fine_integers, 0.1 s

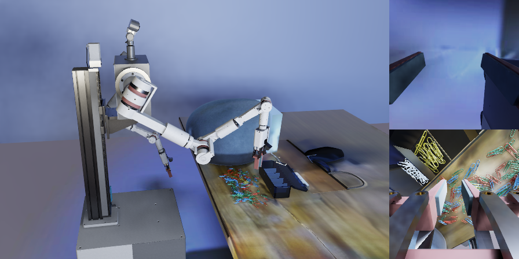R 618 -378 86, -4 3 -100, -71 -71 1, 23. L 284 431 -336, 30 0 -95, 1 -100 0, 78. Base. Camera 24 -1959 873, 17 92 -34, 98 -18 0
61775,-37809,8597,-28887,11937,839,2331,28388,43148,-33582,-31035,-88,-4821,7820,0,0,0

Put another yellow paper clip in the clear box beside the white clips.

60820,-37970,7875,-28816,11993,974,2482,28389,43152,-33595,-31040,-94,-4831,7820,0,0,-5
